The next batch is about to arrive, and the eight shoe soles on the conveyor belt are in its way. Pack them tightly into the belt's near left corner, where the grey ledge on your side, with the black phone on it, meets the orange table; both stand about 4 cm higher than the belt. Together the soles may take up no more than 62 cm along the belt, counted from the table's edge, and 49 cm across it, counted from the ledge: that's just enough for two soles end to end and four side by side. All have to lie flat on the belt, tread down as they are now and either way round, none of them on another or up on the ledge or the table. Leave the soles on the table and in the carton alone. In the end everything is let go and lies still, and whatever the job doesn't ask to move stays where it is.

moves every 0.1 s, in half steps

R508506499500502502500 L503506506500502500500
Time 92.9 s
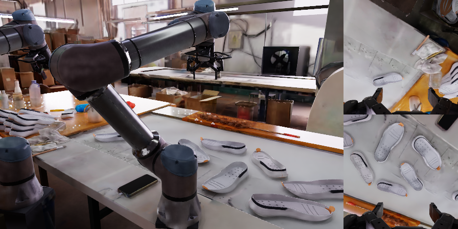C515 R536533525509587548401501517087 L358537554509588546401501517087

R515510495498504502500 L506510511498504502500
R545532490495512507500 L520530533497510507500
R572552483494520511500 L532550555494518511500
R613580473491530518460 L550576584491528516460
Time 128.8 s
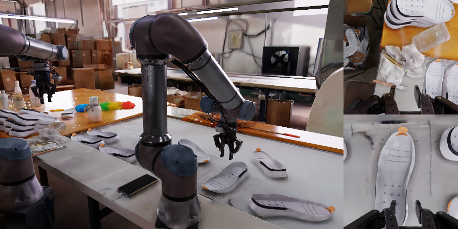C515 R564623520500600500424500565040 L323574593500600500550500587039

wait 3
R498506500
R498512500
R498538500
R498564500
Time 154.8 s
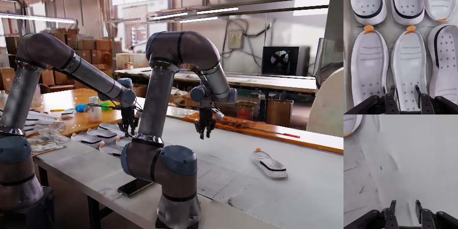C515 R546623585500600500584500555040 L439622591504600503566495575039

R717498377500530500500 L632498323504514497500
R717498375500530500500 L632498321504512497500
R717498375500530500500 L632498321504512497500
R717498375500530500500 L632498321504512497500
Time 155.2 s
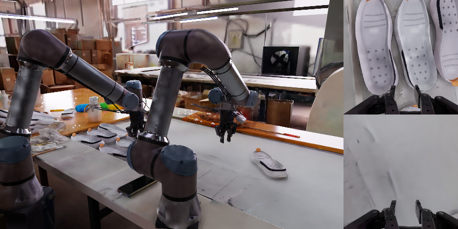C515 R576623569500600499591501542040 L457622567505600505571493570039

R717498375502530500500 L632498321504512497500
R717498375502530500500 L632498323504514497500
R717498375502530500500 L632498321504514497500
R714500378500530500500 L631498326504514497500
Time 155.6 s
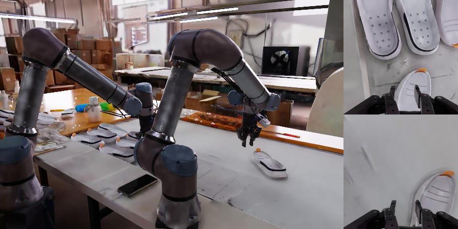C515 R602623554500600500595500531040 L473622546506600506574491566039

R710500378500530500500 L627498328504512497500
R684500393500526500500 L613498349502510498500
R660500406500522500500 L598500368502508498500
R616500432500516500500 L572500404502506498500
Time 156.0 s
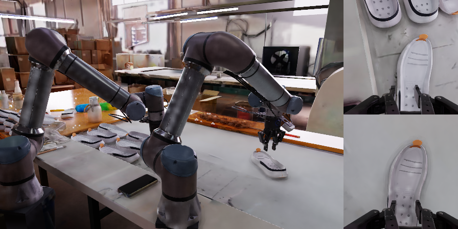C515 R624623541500600500598500520040 L487622527508600506577490563039

R581500453500510500500 L551500434
R550500471500506500500 L531500460
R527500483 L518500478
R514500489 L510500488
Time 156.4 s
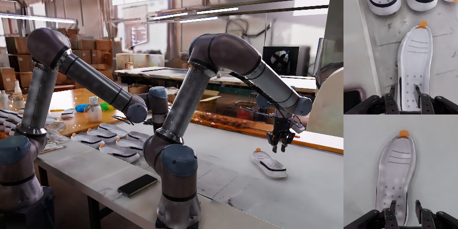C515 R632623537500600500599500517040 L492622521508599507578490562039

R507500495 L505500495
R503500495 L504498497
R504500497
hold
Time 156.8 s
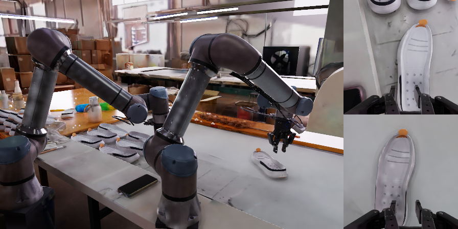C515 R632623537500600500599500516040 L492622520508599507578489562039

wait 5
R498506500 L498506502
R498512500 L498512502
R498538500 L498538500
R498564500 L498564500
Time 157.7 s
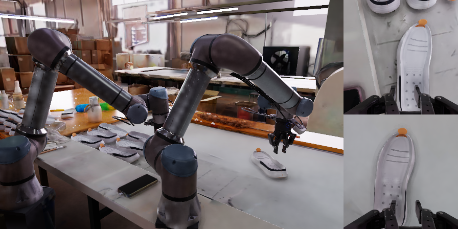C515 R633624536500600500599500516040 L493623520509599507578489562039

R498580500 L498582498
R498590500 L498592498
R498582500 L498584498
R498572500 L498576498
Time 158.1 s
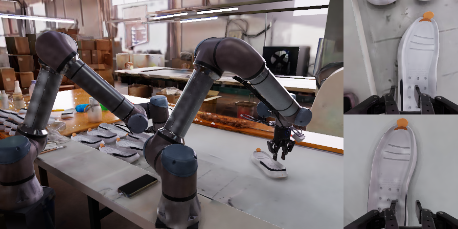C515 R633634536500600500599500516040 L493633520509599507578489562039

R498554500 L498558498
R498540500 L498542498
R498526500 L498528498
R498516500 L498518498
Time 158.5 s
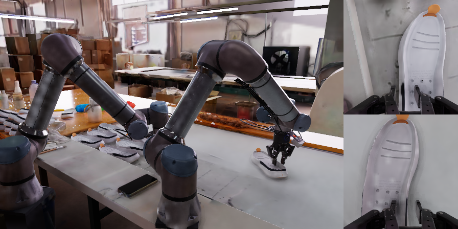C515 R633639536500600500599500516040 L493638520509599507578489562039

R498510500500500500460 L498512498500500500460
R498506500500500500460 L498508498500500500460
R498504500500500500460 L498506498500500500460
hold
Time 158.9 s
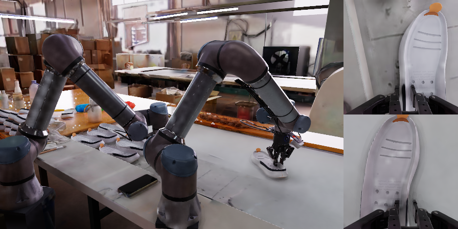C515 R633640536500600500599500516020 L492640520509599507578489562017

R498500500500500500473 L500500498500500502476
R498498500500500500487 L500500500500500500490
L500498500500502500494
L500498500500502500494
R500490500 L500490500500502500494
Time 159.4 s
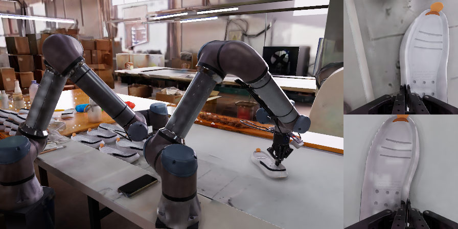C515 R632641536500600500599500516004 L492640520508599507578489561006

R500480500 L500482500
R500448500 L500450500
R502418500 L502420500
R503392504 L502394502
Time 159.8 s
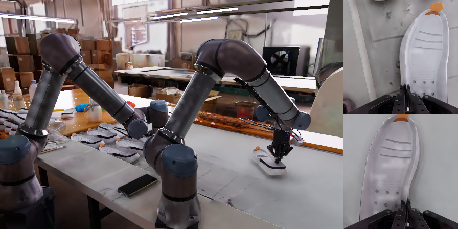C515 R632636536499600500599501516004 L492635520508599507579490561006

R501376504 L503380504
R483392517500496498496 L492394524500498500494
R467412530500494498496 L482414544
R427440558500486498496 L461442586500494500494
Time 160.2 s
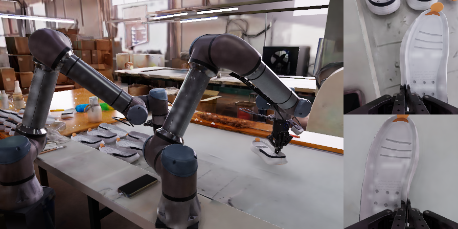C515 R630624538499600500598501518004 L491623522508599507578490561006

R397462582500482498496 L443464622500492498494
R363478606502476498496 L425480658500488498494
R335488624500470500496 L412488685500488498494
R321492634500468500496 L404492700500486498494
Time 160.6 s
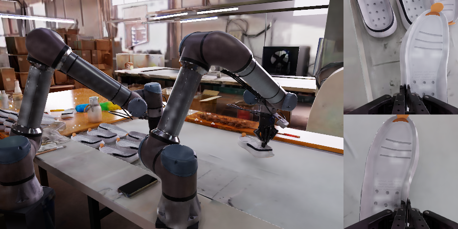C515 R615621550500600499596500527004 L483620539508599507576490564006

R312494642502466500496 L398496710500486500494
R307496645502466500496 L397498714500486500494
R305496647502466500496 L395498716500486500494
R303496648502464500496 L394498719500486500494
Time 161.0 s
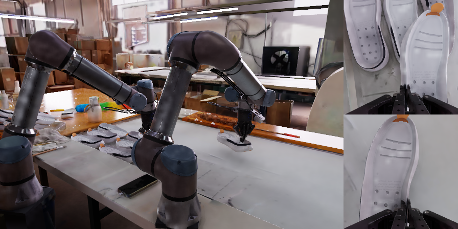C515 R591620567500600500592500540004 L471620565507599507572490568006

R304496650500464500496 L394498719500486500494
R303498648500464500496 L392498719500486500494
R304498650500464500496 L392500719500486500494
R303500648500466500496 L392500719500486498494
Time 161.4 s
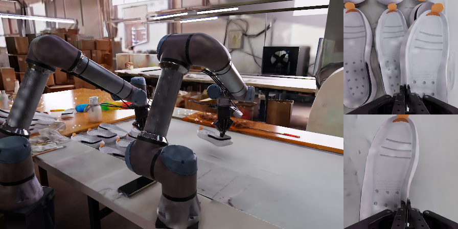C515 R568620585500600500584501554004 L458620591506600507568490572006

R304500650500466500496 L392500719500486498494
R304500650500466500496 L392500719500486498494
R302500650502464500496 L392500719500486500494
R302500650502464500496 L392498719500486500494
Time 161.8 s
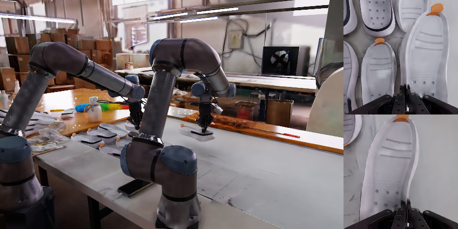C515 R547620601499600499577501564004 L448620614506600507564490576006

R301500648502464500496 L390498719502486500494
R301498648500464500496 L390498719502486500494
R301498648500464500496 L390500719502486500494
R305498645500466500496 L391500715500486500494
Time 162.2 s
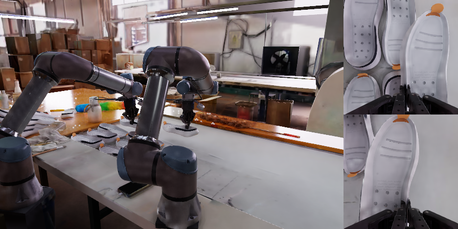C515 R520620621500600500565501576004 L433620643506599508559490580006

R309500645500466500496 L394500710500486500494
R330500627500470500496 L404500686500488500494
R351500610502474500496 L416500662500490500494
R391500581502480500496 L436500619500492500494
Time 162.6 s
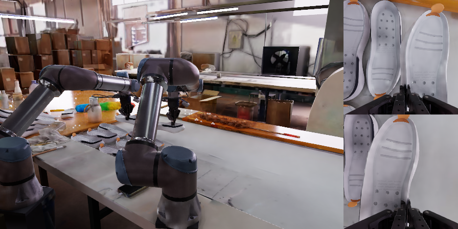C515 R501620635500600499556501583004 L423620664505600508556490582006

R423500557502486500496 L454500584
R454500535500492500496 L471500550
R475500521 L483500528
R488500512 L490500514
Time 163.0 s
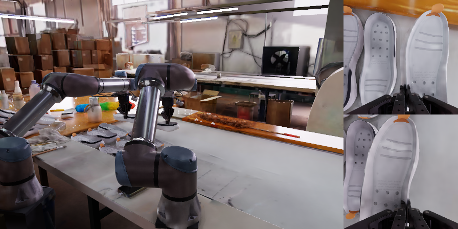C515 R492620641500600500551500586004 L418620674505600508554490584006

R495500507 L493500507
R499500504 L497500505
L497500505
hold
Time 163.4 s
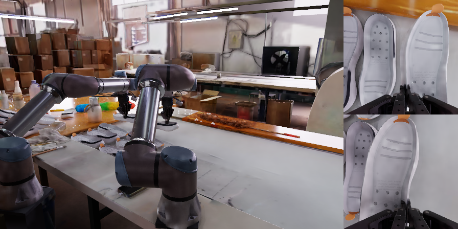C515 R491620642500600499551501586004 L418620674505600508554490584006

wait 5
R499504504 L500504498
R496510511 L498508498500498498494
R491526518 L494526499
R486542525500498500496 L492542499500496498494
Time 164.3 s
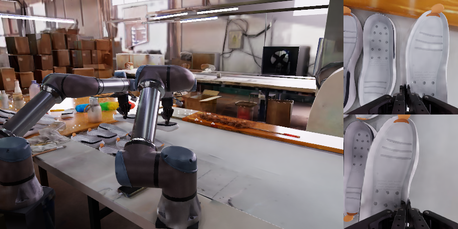C515 R491621643500600500551500586004 L417621675505599508553490584006

R486562521 L492560499
R489576516 L494576499
R492580510 L496584499
R495582505 L498584498
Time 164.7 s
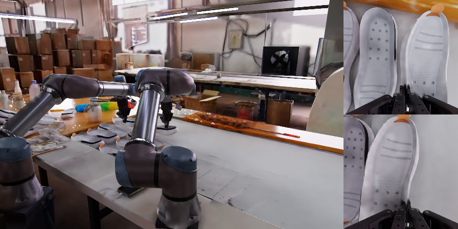C515 R490629645500600500550500587004 L417629675506599509552490585005

R496576501 L500576498
R498568500 L500566498
R498552500 L500552498
R498540500 L500540498
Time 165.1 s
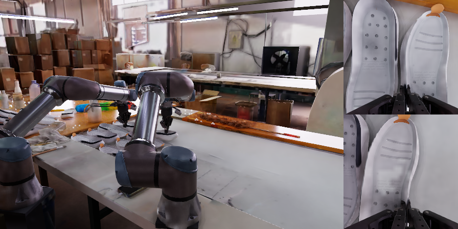C515 R490637646500600500550500587004 L416637675506599509552490585005

R498528498500500500515 L500528500500500500514
R498518498500500500515 L500518500500500500513
R498512498500500500515 L500512500500500500513
R498506498500500500515 L500508498500500500513
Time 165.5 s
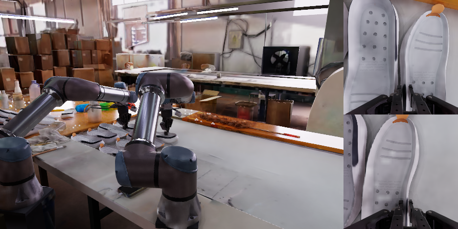C515 R490640646500600500550500587015 L417639675506599509552489585017

R498504498500500500506 L500506498
R498504498 L500504498
hold
hold
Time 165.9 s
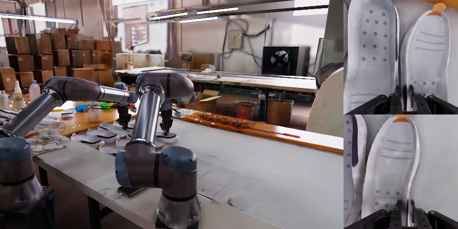C515 R490640645500600500550500587018 L416640674506599509552490585018

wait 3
R500482502 L500482500
R500468502 L500466500
R500420500 L500420500
R500376502 L500374502
R494334491502500500521 L495336497500500500521
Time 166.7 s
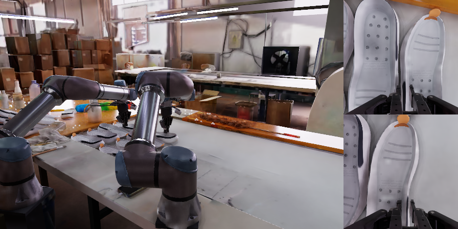C515 R490636645500600499550501587018 L416635674506600508552490585018

R488310480502500500521 L492312489500500502521
R473298450502500500521 L479300471498500502521
R457294422502500500521 L466296457498500502521
R441316389500500500509 L452320440496500503506
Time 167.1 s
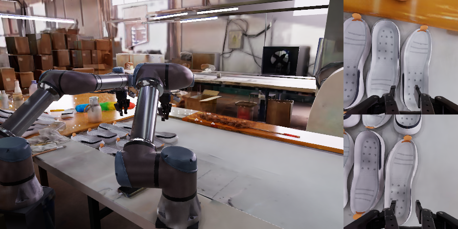C515 R487611640500600500550500587040 L414611672505600507552491585039

R428344363 L440344426495500505500
R419388344 L432390415493500505500
R413426335 L427428410493500505500
R410456329 L426458406493500505500
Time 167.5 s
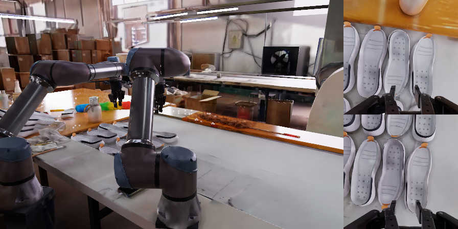C515 R477596623500600499550501587040 L407596662503600505552494585039

R410476327 L426476404493500505500
R415486337 L429486411493500505500
R421490346 L434492416493500505500
R437494375 L445494433494500503500
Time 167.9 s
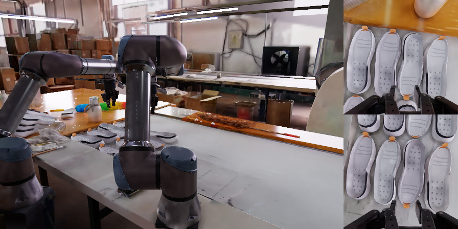C515 R467594603500600499550501587040 L399594651501600501552498585039

R450494403 L458496447
R468496437 L471496465
R481496461 L482496479
R490494479 L490496490
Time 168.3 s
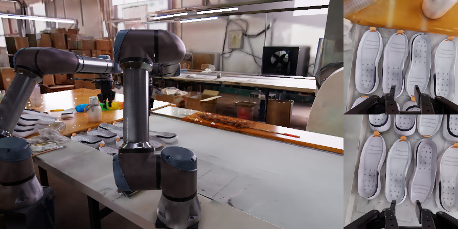C515 R462594594500600499550501587040 L395594646500600500552500585039

R494494489 L495496495
R497494494 L498496498
R500494498
R500496500
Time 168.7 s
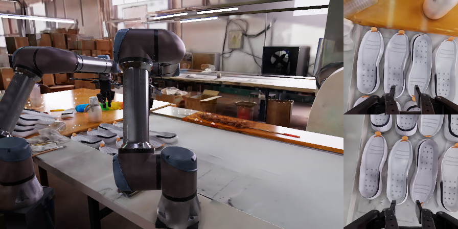C515 R461594593500600499550501587040 L394594645500600500553500585039

hold
hold
hold
hold
hold
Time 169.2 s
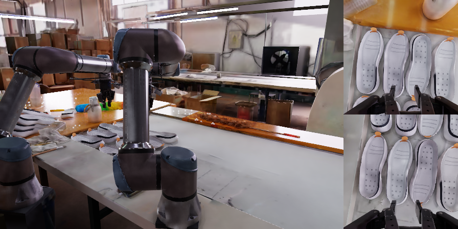C515 R462594593500600500550500587040 L394593646500600501553499585039

hold
hold
hold
hold
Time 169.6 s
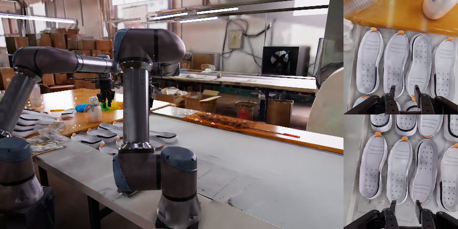C515 R462594593500600500550500587040 L394594646500600500553500585039

hold
hold
hold
hold
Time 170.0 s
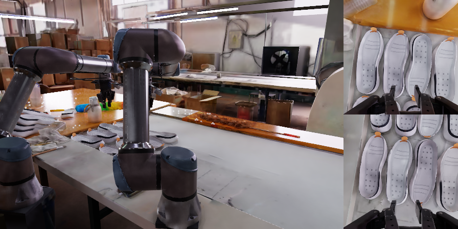C515 R462594593500600500550500587040 L394594646500600500552500585039

hold
hold
hold
hold
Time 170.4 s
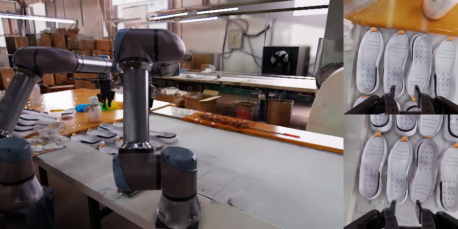C515 R462594593500600500550500587040 L394594646500600500552500585039

hold
hold
hold
hold
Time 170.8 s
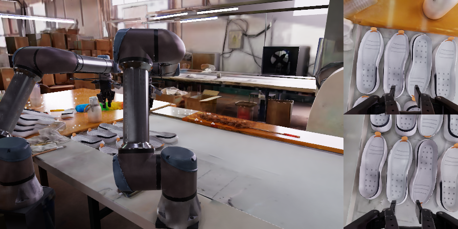C515 R462594593500600500550500587040 L394594646500600500552500585039

done
